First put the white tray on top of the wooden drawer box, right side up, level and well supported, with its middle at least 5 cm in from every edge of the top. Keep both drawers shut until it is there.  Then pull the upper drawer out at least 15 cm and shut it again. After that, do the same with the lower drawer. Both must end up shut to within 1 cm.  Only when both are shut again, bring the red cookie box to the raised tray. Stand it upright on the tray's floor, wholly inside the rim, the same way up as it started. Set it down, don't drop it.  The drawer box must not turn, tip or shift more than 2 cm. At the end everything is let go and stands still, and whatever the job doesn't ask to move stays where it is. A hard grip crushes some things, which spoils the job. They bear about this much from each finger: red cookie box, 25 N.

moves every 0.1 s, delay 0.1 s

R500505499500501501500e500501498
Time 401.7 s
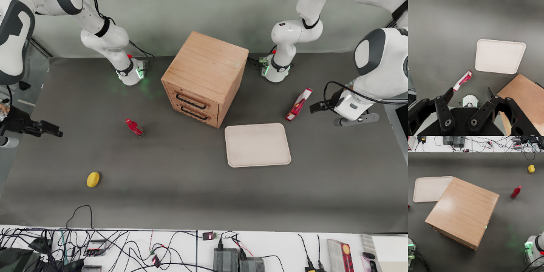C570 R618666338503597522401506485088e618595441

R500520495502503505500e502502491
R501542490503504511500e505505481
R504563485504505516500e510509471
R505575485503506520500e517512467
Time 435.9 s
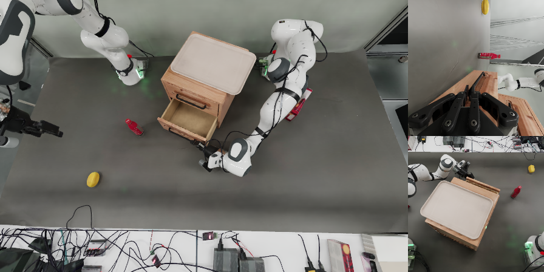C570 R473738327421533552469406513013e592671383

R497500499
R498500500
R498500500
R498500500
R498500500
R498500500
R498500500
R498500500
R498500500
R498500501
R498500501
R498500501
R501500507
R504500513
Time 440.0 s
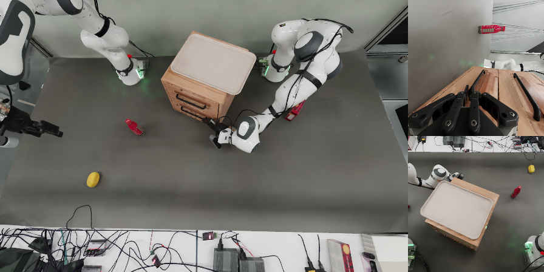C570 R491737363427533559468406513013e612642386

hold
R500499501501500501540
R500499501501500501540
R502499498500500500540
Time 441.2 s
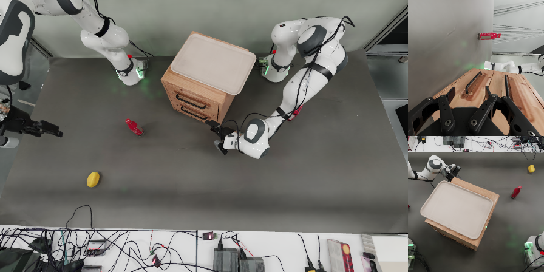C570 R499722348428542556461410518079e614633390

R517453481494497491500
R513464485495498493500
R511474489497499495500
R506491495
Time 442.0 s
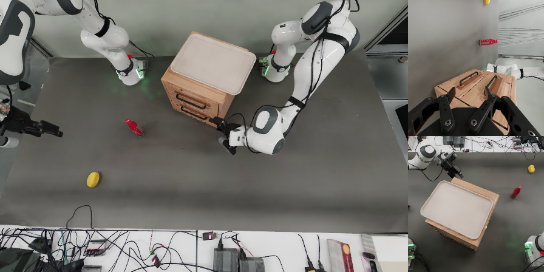C570 R504705341432553550451416524079e614622398

hold
R506502500499500499500e502497503
R521508502496501495500e505490509
R545516505492502490500e510479518
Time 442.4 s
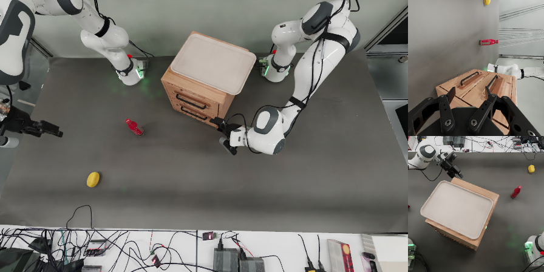C570 R507707341434556550450418526079e615619400

R570522508489504485500e513470529
R590527512487505480500e513466537
R606531517487506477500e510465544
R620530524488507474500e505465551
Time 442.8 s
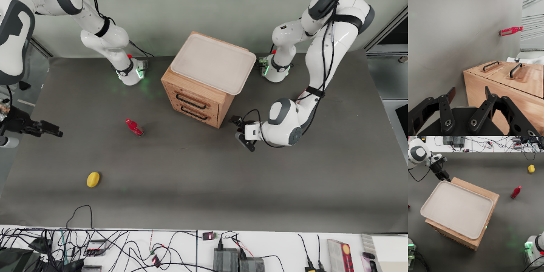C570 R549719346460582541430444545079e619607416

R632528532491507473500e499468556
R636522540493507472500e492472558
R633517549496506472500e486477558
R624511556498506474500e481483556
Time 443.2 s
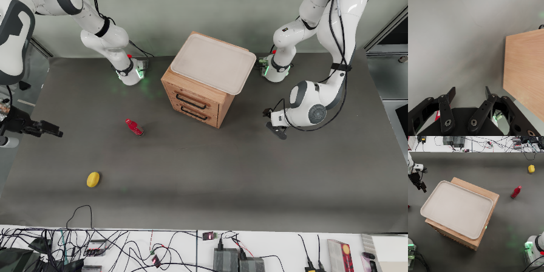C570 R599727361496593536420475555079e617598434

R609505559501505477500e478489550
R594502559503504480500e475494542
R576499554503503484500e474498534
R552498542503502489500e480500526
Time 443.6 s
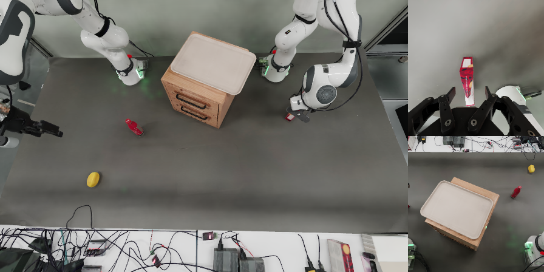C570 R639728385525589539419496559079e610594451

R528499525502501494500e488501514
R510500508e496500504
hold
hold
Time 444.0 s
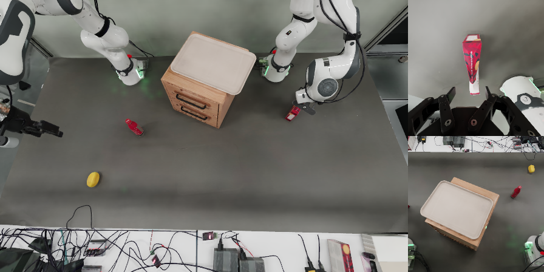C570 R646727391530587540420500560079e606594456

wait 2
R498503501
R496506502
R495510503
R496511502
R498510501
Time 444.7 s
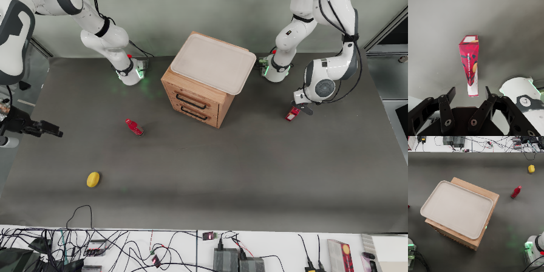C570 R644730392529587540420499560079e606594455

R499509500
R499507500500499499500
R499507500
R500507500
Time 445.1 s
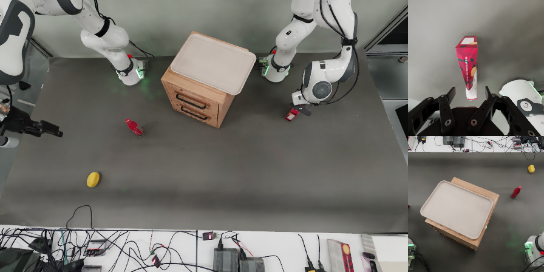C570 R643733392530586541419500559079e608594452

R500507499
R501504500
hold
hold
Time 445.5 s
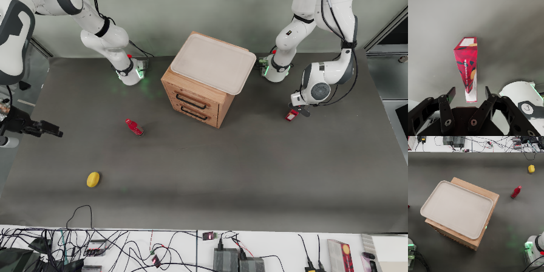C570 R643735392530586541419500559079e609594451

hold
R500506500500500500468
R500513500500500500468
R500516500500500501460
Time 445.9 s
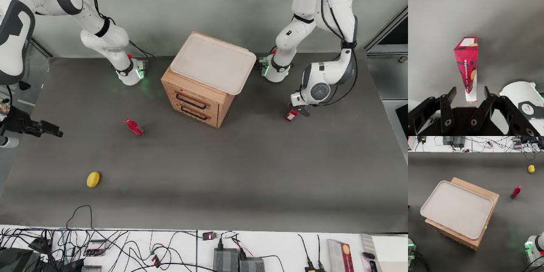C570 R643736392530586541419500559066e610594450

R501513500500500500470
R501505499499500500480
R499503499500500500490
R499502500
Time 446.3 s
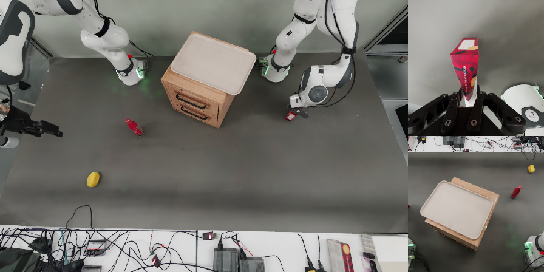C570 R644740392530587540419500559036e613594447

R499501501
R500496500
R499491500
R500472500
